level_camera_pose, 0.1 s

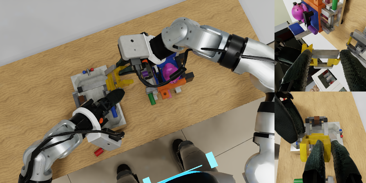R -35 737 254, -75 63 -22, -28 0 96, 10. L -55 758 192, 55 51 66, -58 80 -13, 41. Camera 951, 0 97 26, 100 0 0
R491684313425563478472500596010 L486690298555551566442580487041

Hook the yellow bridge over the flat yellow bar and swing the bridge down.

R491684314425563479473499596000 L486690298555551566442580487074
